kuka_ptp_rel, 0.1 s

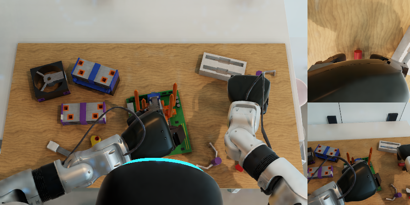R joints -36 -31 57 19 -41 50 11, 353 -161 23, 1 -1 -100, 99 16 1, 41, tips -31 58 136, -31 106 128, -56 40 57. L joints -21 45 -58 -22 85 5 -2, 252 19 90, 51 -5 -86, 20 -96 18, 15, tips 0 72 130, 3 94 132, 43 42 57. Camera 0 0 859, 38 4 -92, 9 -100 -1

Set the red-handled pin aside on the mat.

R: PTP_REL {A1 0.09, A2 0.42, A3 0.13, A4 0.55, A5 -0.14, A6 0.15, A7 -0.45}
R: GRIP(19.0)
R: SET_thumb({thumb_x 0.1, thumb_y 1.3, thumb_z -0.2})
L: GRIP(20.6)
